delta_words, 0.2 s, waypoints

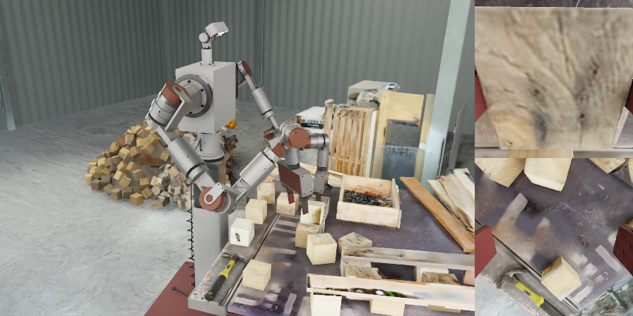R 221 685 1375, 16 98 7, 42 0 -91, 84. L 385 860 1775, 0 100 0, -33 0 -95, 83. Base. Head 0 57. Camera 950, 0 34 94, 100 0 0

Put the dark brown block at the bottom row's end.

R right 0 L down 12 near 1 close 15 B500500500 E500500
